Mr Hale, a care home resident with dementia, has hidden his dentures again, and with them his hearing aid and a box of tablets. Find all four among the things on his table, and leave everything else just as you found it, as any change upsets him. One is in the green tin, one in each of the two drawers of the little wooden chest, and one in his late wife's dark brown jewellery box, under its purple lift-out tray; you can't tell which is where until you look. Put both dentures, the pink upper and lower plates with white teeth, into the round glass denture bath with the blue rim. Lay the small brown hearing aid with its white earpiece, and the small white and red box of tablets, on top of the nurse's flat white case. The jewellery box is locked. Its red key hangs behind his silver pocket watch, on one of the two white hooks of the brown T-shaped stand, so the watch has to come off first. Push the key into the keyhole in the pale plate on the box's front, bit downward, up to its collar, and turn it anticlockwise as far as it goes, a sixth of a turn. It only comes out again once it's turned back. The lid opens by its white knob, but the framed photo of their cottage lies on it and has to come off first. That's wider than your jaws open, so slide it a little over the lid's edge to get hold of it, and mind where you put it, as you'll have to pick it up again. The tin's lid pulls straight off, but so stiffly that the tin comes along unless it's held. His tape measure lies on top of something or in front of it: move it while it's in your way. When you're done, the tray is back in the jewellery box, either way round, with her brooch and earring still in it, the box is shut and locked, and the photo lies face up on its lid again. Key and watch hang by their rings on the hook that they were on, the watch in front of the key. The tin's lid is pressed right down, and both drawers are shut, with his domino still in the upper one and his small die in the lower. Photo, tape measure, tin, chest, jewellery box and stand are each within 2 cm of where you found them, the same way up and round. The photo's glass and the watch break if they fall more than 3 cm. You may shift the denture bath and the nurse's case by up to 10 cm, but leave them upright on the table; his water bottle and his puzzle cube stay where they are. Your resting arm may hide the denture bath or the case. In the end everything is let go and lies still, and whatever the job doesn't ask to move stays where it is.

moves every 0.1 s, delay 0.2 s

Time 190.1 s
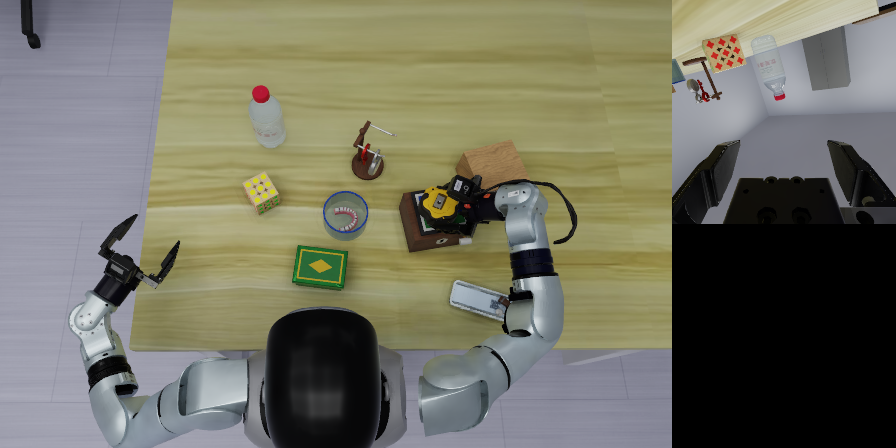C570 R548722344435570528461500408069e576691287 L428713329550500587416474548079e428707252

hold
hold
R500499500500500501514
R500499500500500501513
R500500500500500500510
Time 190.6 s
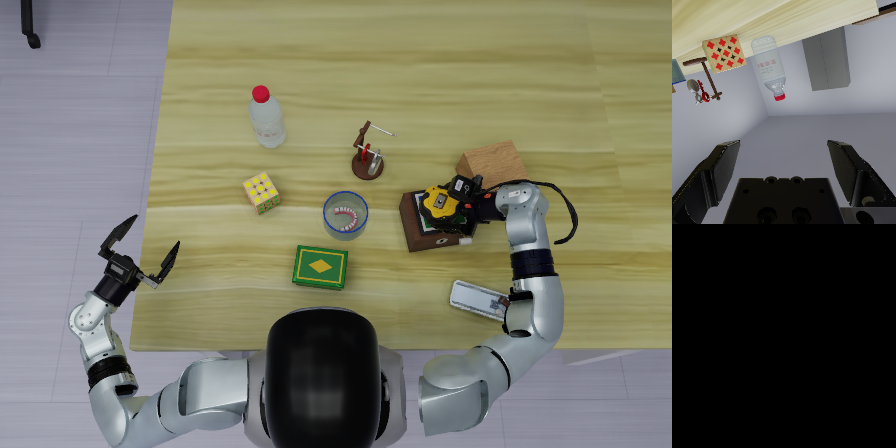C570 R549722344435570529460501408070e576692286 L428713329550500587416474548079e428707252

hold
hold
hold
hold
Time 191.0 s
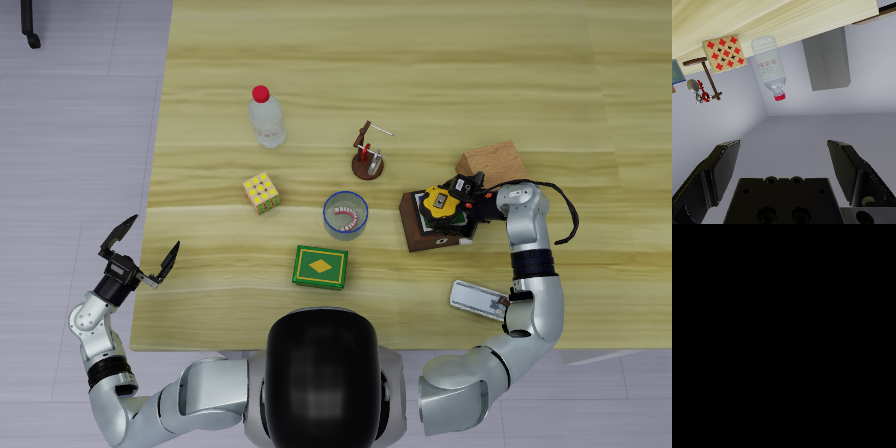C570 R549722344435570529460501408079e576691286 L428713329550500587416474548079e428707252

R503490498
R505479497
R506470497
R505468497
R506478500501502502460
R506489502502504503460
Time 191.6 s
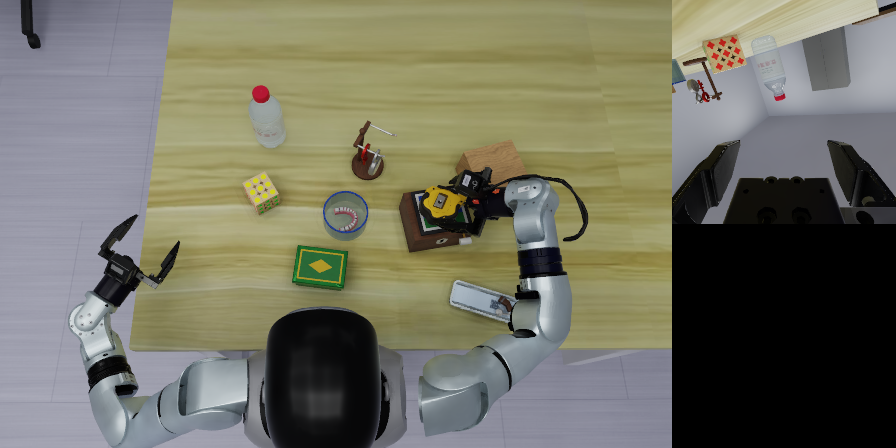C570 R551715343436571529460501408079e577688286 L428714329550500587416474548079e428707252

R512492507506510506462
R520490511509515508481e510498484
R530489515512522510493e512500479
R535488517514526511500
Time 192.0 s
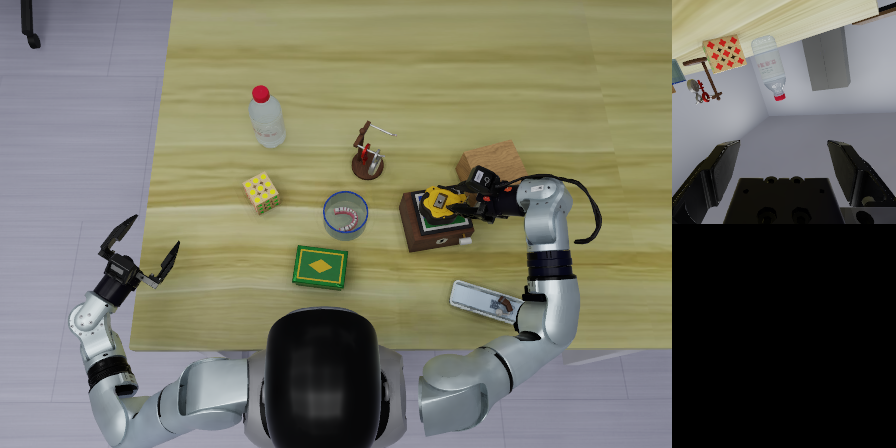C570 R555711344436568536453503412033e579687284 L428714329550500587416474548079e428707252

R541500516511531512500
R546505515510533511500
R546518510506532509500
R543526507503530507500
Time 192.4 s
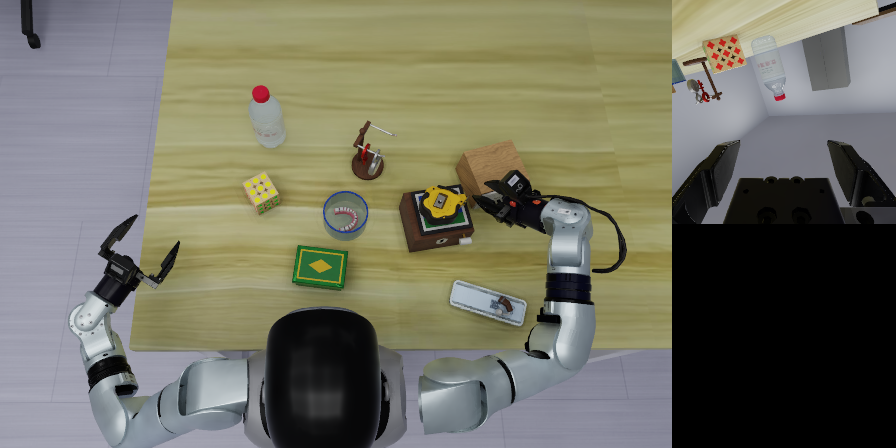C570 R568712348446556564426506433030e582689276 L428714329550500587416474548079e428707252

R535529502500525505500
R529529499499521503500
R520521497499514502500
R513514498499509501500
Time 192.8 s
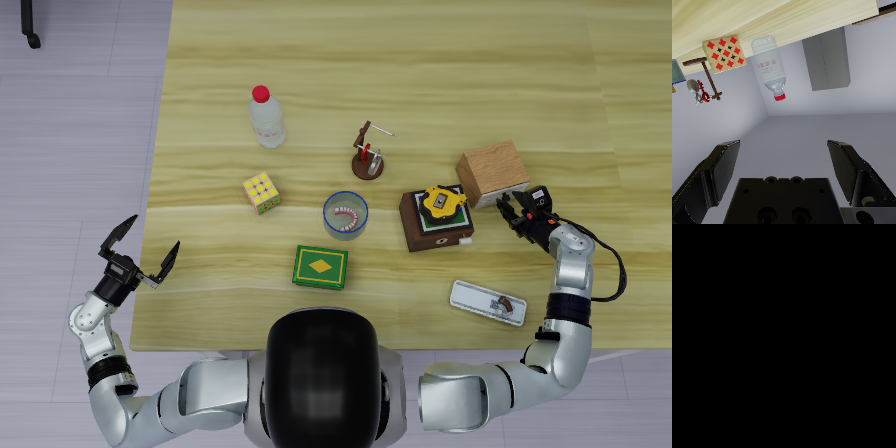C570 R582722348467551579408501461030e582695271 L428714329550500587416474548079e428707252

R508506499500504500500
R504503499
R503502499
R502502499
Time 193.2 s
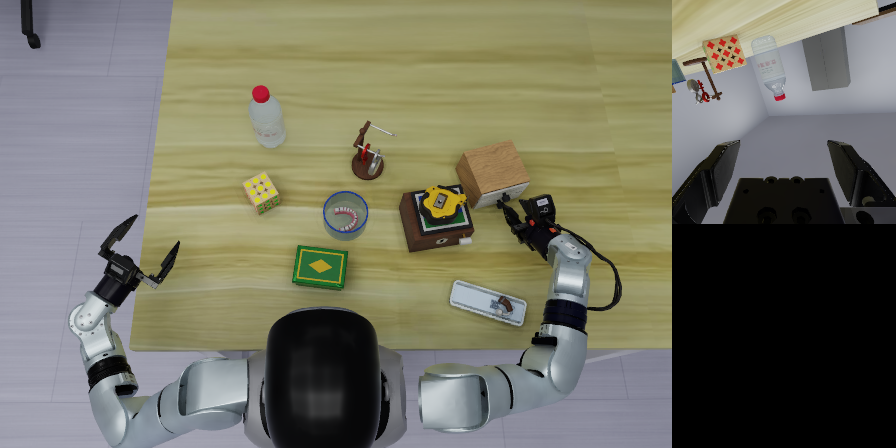C570 R586727348475552582405500470030e581697270 L428714329550500587416474548079e428707252

R502502499
R501502499
hold
hold
